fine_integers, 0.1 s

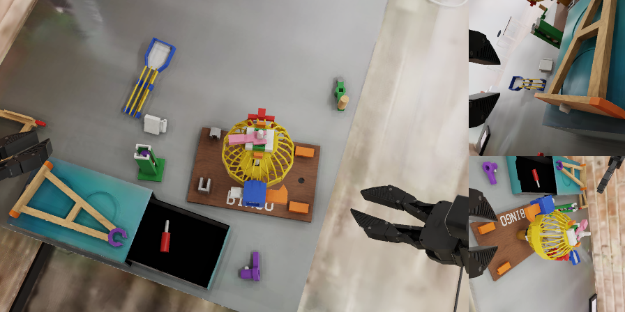R 354 -184 181, 44 69 -57, 84 -54 0, 34. L 482 398 167, 64 -62 -46, 51 78 -36, 39. Camera 154 42 1013, 33 0 -94, -1 -100 0
35365,-18412,18067,-21472,-11696,-11205,3368,48172,39786,16723,3825,20916,-7276,3929

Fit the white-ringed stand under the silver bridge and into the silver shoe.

35391,-18427,18078,-21470,-11691,-11209,3400,49599,45418,11884,4193,21391,-5446,3976
